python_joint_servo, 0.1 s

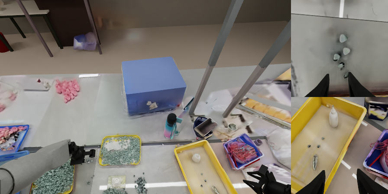R joints 45 -46 -11 101 -17 -7 36, 306 -424 201, 51 47 -72, 68 -73 0, 45. L joints 38 54 -88 -60 5 10 37, 449 479 35, 1 -2 -100, -99 -12 -1, 27. Torso joints -30. Base. Camera 160 62 995, 64 1 -76, -1 -100 -2
right.servo_j([0.787, -0.801, -0.184, 1.759, -0.303, -0.113, 0.622])
right.gripper.move(0.045)
left.servo_j([0.659, 0.938, -1.541, -1.051, 0.083, 0.178, 0.651])
left.gripper.move(0.027)
torso.move(-0.030)
base.move(0.000, 0.000, 0.000)

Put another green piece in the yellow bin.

left.servo_j([0.641, 0.967, -1.520, -1.080, 0.131, 0.235, 0.641])
left.gripper.move(0.028)
